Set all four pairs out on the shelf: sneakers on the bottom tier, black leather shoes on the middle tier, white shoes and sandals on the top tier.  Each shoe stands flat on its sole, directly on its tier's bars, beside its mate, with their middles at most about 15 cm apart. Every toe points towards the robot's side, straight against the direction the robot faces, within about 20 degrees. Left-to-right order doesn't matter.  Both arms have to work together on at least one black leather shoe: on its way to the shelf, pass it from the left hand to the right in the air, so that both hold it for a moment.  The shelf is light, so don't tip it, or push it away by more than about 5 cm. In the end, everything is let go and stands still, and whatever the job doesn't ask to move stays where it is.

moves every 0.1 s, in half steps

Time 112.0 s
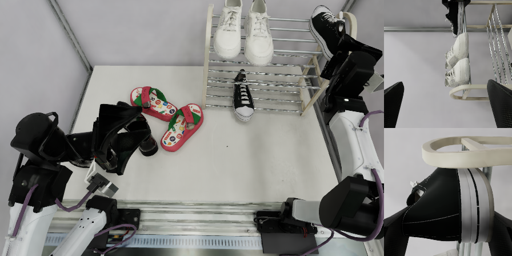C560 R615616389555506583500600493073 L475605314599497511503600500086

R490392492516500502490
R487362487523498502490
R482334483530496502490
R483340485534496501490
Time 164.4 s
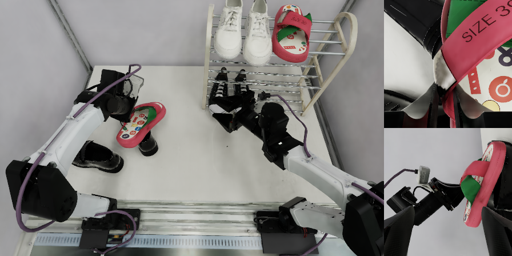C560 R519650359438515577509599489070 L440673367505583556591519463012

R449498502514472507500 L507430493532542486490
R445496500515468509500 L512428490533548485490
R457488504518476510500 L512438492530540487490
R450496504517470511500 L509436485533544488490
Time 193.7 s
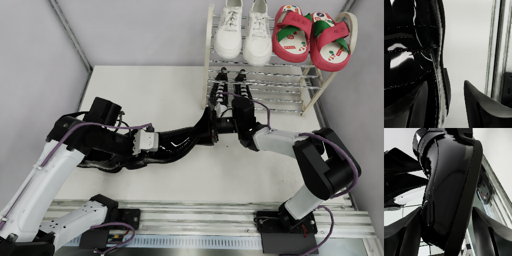C560 R496669340402518505518598502049 L462662320561578509503509400035

R505494497502504499490 L444464510498462530505
R508492495502510499490 L441474515496450527505
R516486492502518499490 L441480520497440521507
R522476493503526498490 L440482525499436517500
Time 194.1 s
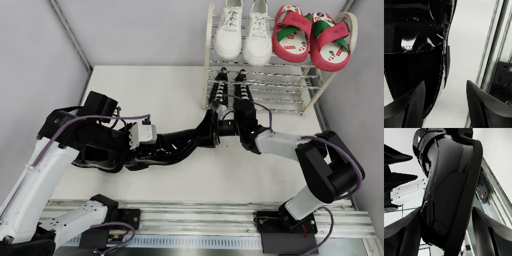C560 R498670338402520508520598502049 L456658321552584515519506402042

R530466495506538498490 L440482530503432515506
R534464497506546498490 L440480532508430512500
R540468495502554499490 L443478533509428511507
R541474497500558500490 L444478535511428510505
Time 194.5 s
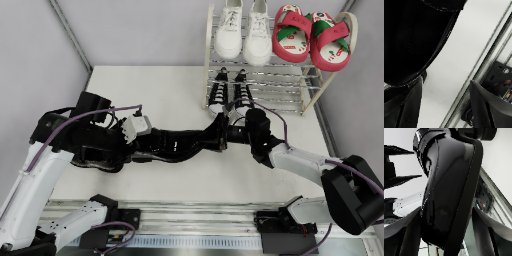C560 R504664334405518526520598505049 L451657322543586526544505410049

R546480501498562501490 L444480539513426508507
R552482506498566504490 L444482542514426507500
R556484513499568506490 L445482543517426508506
R561484517500568507490 L444486542517426508500
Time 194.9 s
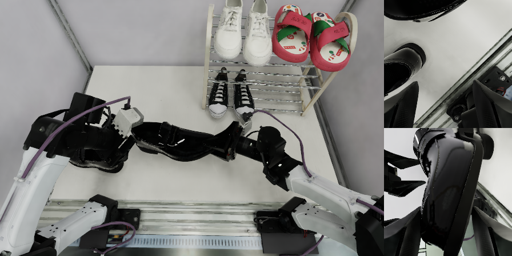C560 R511662330414516549520598503049 L445656324533587537567507426056

R566486521501570509490 L444490542517426508506
R570486523502570511490 L444494542517424508500
R576486524503572512490 L441500541517424508505
R582484527504572514490 L441502538517424508500
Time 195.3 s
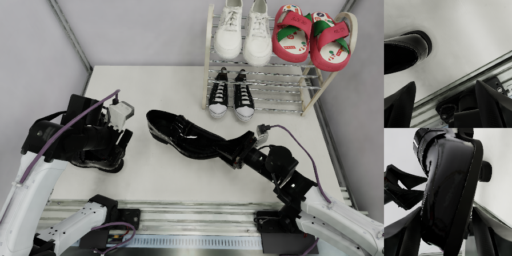C560 R519660327428510569517599502049 L440656326519586547585509448061

R589484530505574516490 L441504538519424507500
R596482533505576516490 L440502540519424507500
R601480534505576518490 L440504540519424507500
R607480535505576518490 L439504538520422508500
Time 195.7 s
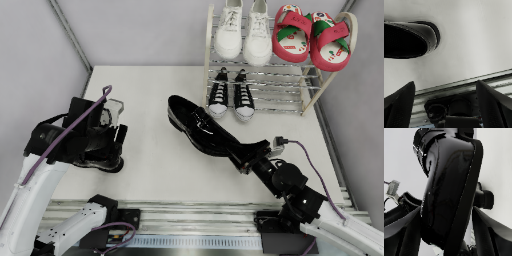C560 R529658327448503585512599504049 L435658327505585552596511474062

R613480533505578518490 L438506536522424507500
R617480533505578518490 L438506533523424509500
R614478528502574518490 L437506535523424509500
R609484527501568516490 L435508533523422509500
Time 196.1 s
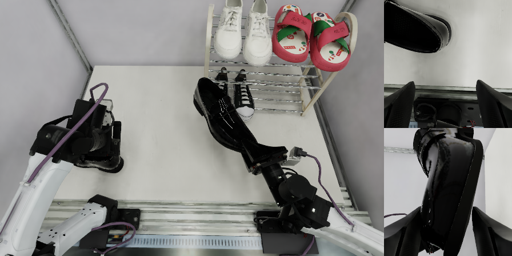C560 R542655328473495596504600506049 L430661328489584553599512502062

R600486525499562513490 L433508532524422511500
R589486523499556513490 L432510531524422511500
R567486525498544508490 L432512531525424512500
R551480526497536507490 L432514531523424513500
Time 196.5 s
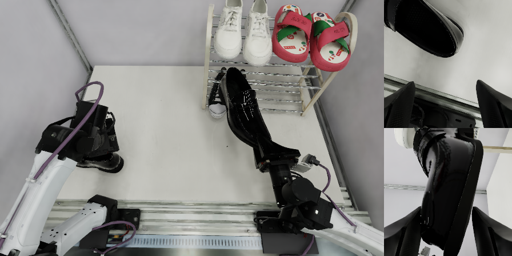C560 R552653331494494600501600506049 L424665330473582551594512531062

R533478521499524506490 L432516528523424513500
R524476515500518507490 L432516528525424512500
R519468507502512511490 L428516526526424514500
R517464503504510514490 L427516524526426514500
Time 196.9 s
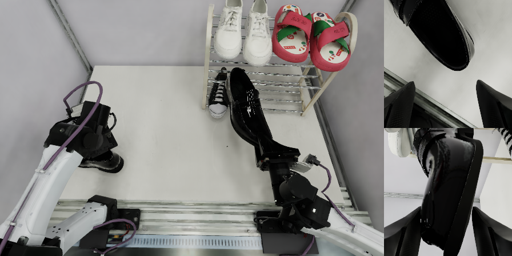C560 R553655333499496600505600504049 L419670331459580543581510558062

R517464503504510514490 L426518522527426516500
R517464503504510514490 L427520519525428517500
R514466503503508512490 L427524517525430517500
R511474502504506509490 L428522514525434517500
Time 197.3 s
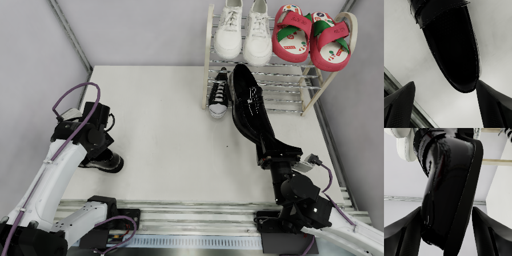C560 R555651333501495600500600505049 L413676332448579532561508579062

R507488500502504506490 L438512512522448519500
R503500501 L444508510520456520500
R498506501 L449504510519464521500
R496508501 L448508508517466522500
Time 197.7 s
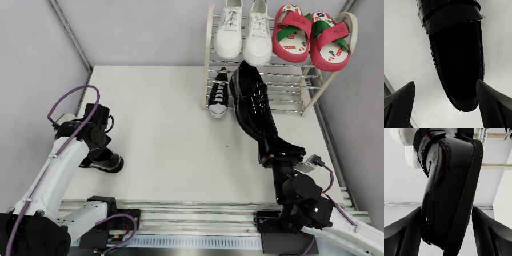C560 R556650333504494600497600506049 L410680332443578527547505588062

R494508499 L451506506514470522500
R494506499 L456502505513476520500
R496506501 L458500506512478521500
R496506501 L457502504510480522500
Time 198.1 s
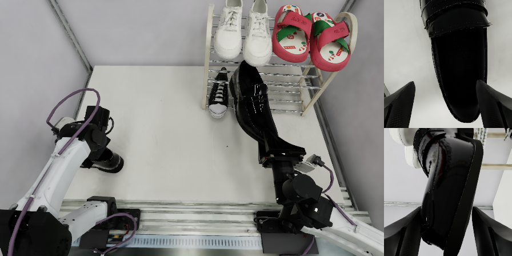C560 R556650333504494600497600506049 L409683332441577524541503591062

R494506499 L459504503510482522500
R496506501 L459504503509482521500
R496506501 L460496505509484521500
R497506499 L460490505509486521500
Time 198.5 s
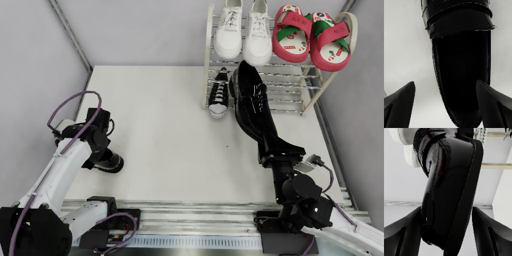C560 R556650333504494600498600506049 L408685332440577524539502592062

R497506499 L462488504507488522500
R500504500 L463488503507488522500
L462486501504488521500
L464486500504488521500
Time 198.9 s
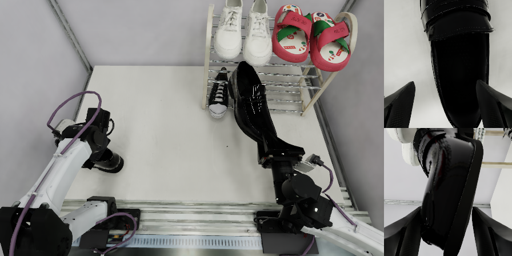C560 R555651333503494600499600506049 L407685332439576524538501592062

L467488500504488521500
L471488500504490517500
L478490500503494515500
L484492498502496511500
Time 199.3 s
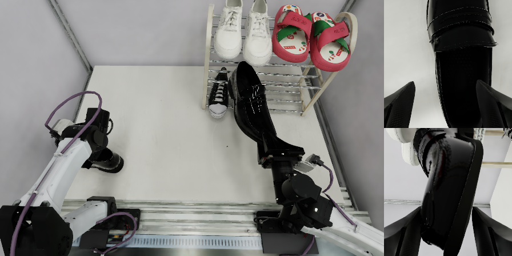C560 R555651333503494600499600506049 L405684333434572523534502594062

L492494498502498506500
L496498498
hold
hold
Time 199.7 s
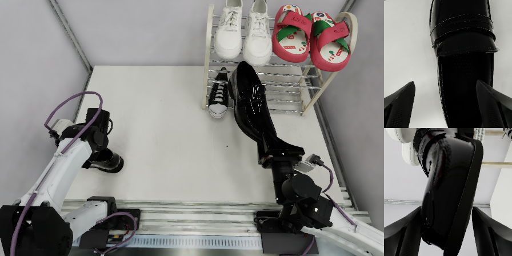C560 R555651333503494600499600506049 L403684332432570522533503594062

hold
R505496504500504500490 L503504498498500494500
R511492510501508497490 L501512494496498491500
R516492513501510497490 L502522492492496481494
R518490517501510497490 L507534488490494473494
R515486516502508499490 L511544488489496464488
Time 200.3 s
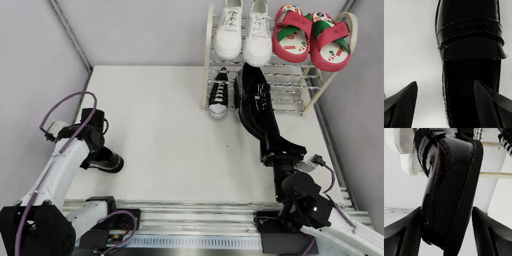C560 R559651335509495599500600505049 L401685331434573517527502596056

R514482515502506499490 L517552489488498460492
R512480514 L519560492489500462491
R510478512503504501490 L521564498490502463495
R513476513503504501490 L519568507495506470500
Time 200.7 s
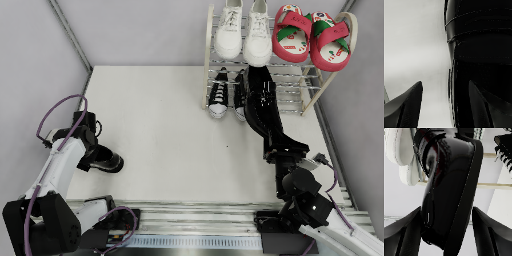C560 R562652338514496599502600504049 L401693328444582510522504597046

R512478511502504499490 L515568512498508475500
R515476512503504501490 L512562514501510483500
R518474512503506501490 L511552517503510486500
R509466506508502504490 L510532519503508491460
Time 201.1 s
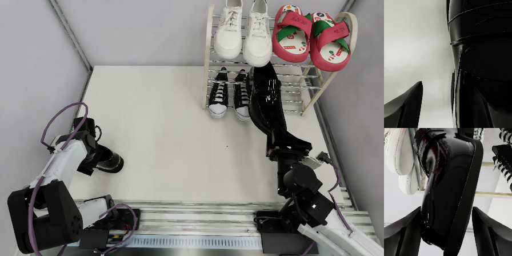C560 R565651340518496598503600504049 L401702327449586508523505597039

R502458503510500508490 L509518518503508491460
R494458502512498507490 L510508515503506491468
R494460502512498507490 L512506507502504492495
R493460504513500506490 L511506505500502493500
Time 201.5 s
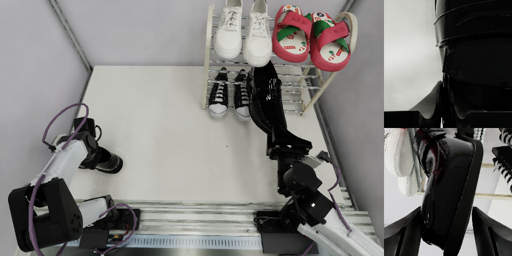C560 R565651340518496598504600504049 L401703329449586510525503597004

R493460504512500504490 L511506505500502493500
R494462506513502501490 L511494505500502493500
R496468508512502500490 L511482505500502493497
R495468511512502500490 L509458506501502490497
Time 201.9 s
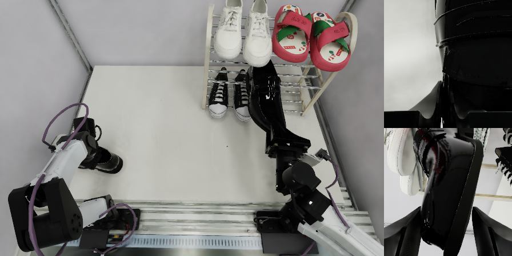C560 R564650341518494598505600505049 L401703329450586510525503597004

R495470511512504500490 L509438506500502488497
R496474512512504500490 L510424508500510488497
R496476512512504500490 L508416512501518490497
R499478510511506502490 L510422515503532493497
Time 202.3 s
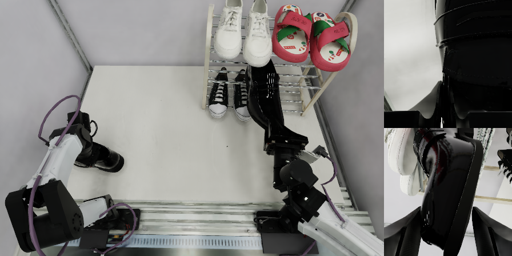C560 R563649344519492598508599507049 L404696328459591508529505595004

R501480509511506502490 L513430516505542497497
R501484509510506501490 L515440516507552500497
R504486509508506502490 L517444518508556502497
R503488512508508502490 L515446523511560502497
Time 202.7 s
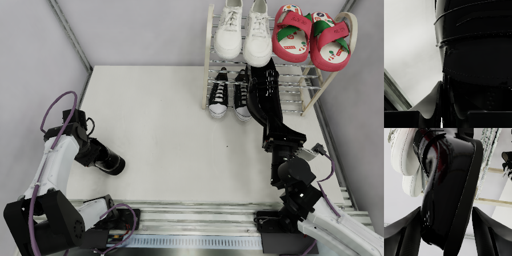C560 R562648345520490597509599509049 L406692327465593514549505587004

R504490514507508503490 L515446531514562503497
R501490516507508503490 L515446533515562505497
R504490517507510503490 L517444537518564505497
R505484518509510503490 L515444538519564504497
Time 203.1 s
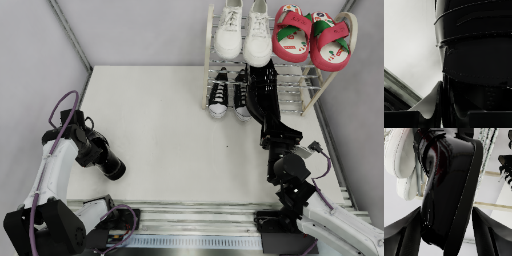C560 R561649348522491597510599507049 L408691327471594520568505573004

R506478520511510505490 L518444538521564503497
R507474522512512507490 L519444540521564503497
R505468523513512508490 L519444540522564505497
R504464528513512508490 L519444540524566503497
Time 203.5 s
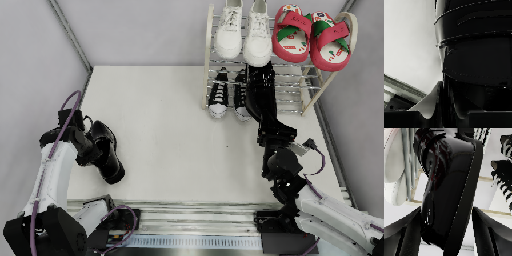C560 R560653353526493596514599504049 L411688328480594529587503550004

R505454533515512509490 L521444539524566501497
R506444542517514511490 L522444538526566500497
R506442549517514511490 L524444537527566497497
R508444564517514511490 L524446537527566497497
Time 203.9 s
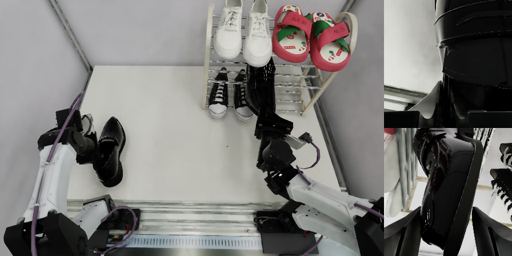C560 R561652360531492595514599503049 L414687329492593535597500523004

R510448577517514511490 L525446534527564497497
R507452558515510509490 L520450535525550498497
R505454559515506509490 L522450533525548498497
R506452563518504510490 L521450532527546497497
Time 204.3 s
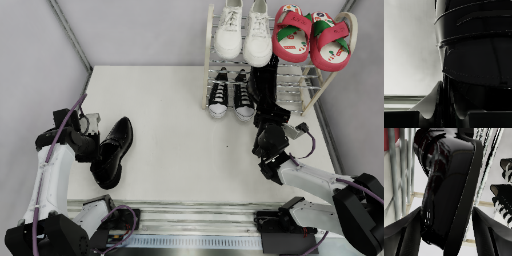C560 R563652369538493592515599502049 L415686329500593537600499503004

R507452569518504510490 L521450532527544497497
R510458577515502509490 L525450531526548495497
R509462576515500509490 L528450532527554494497
R507462572515498509490 L531450530526562492497
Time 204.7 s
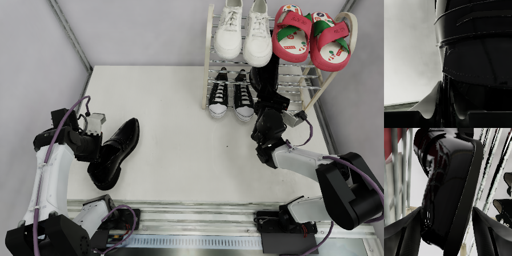C560 R566651380542493591515599501049 L417685330508592538599498484004

R503468567515496509490 L533452529526564492497
R498478544515494509490 L536454526525566491497
R494480528515494509490 L541456526524568489497
R493484514515496509490 L541458523526568488497
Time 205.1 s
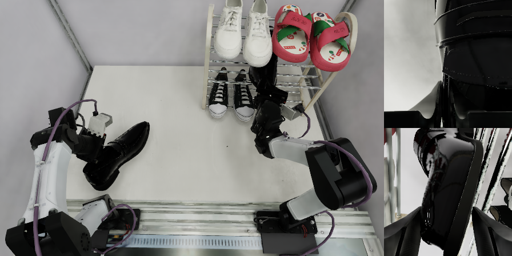C560 R567655389541495591515599499049 L419683330520591537590498456004

R493482507515498509490 L543460522526568488497
R496484505515498509490 L544460519526568485497
R497490502514498507490 L545460518526568485497
R498496501513498508490 L545460518525562484497
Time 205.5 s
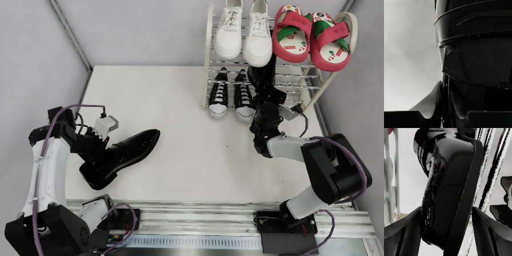C560 R567657390541494591513599501049 L422683331532589533574499432004

R497500499512498507490 L544460516522554483497
R498502497509498506490 L543462515520544482497
R499504496508500504490 L539462515520534482497
R500508493505500504490 L539464512518534481497
